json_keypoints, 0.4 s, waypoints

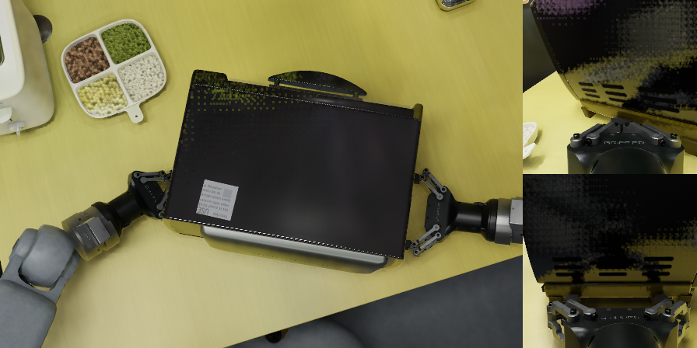R 348 -157 10, 11 94 -31, 99 -12 0, 102. L 407 164 7, 63 -72 -31, -78 -55 -31, 0. Camera 148 35 1146, 21 1 -98, 6 -100 0
{"right": {"points": [335.4, -270.6, 46.9, 287.9, -150.2, 10.1, 408.9, -164.3, 9.5]}, "left": {"points": [331.6, 250.3, 44.2, 398.9, 158.9, 3.9, 414.4, 169.9, 10.0]}}

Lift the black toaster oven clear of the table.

{"right": {"points": [336.4, -267.3, 57.9, 289.0, -146.4, 22.6, 410.0, -160.4, 22.4]}, "left": {"points": [332.3, 246.8, 57.1, 399.2, 154.2, 19.0, 414.8, 165.1, 25.2]}}
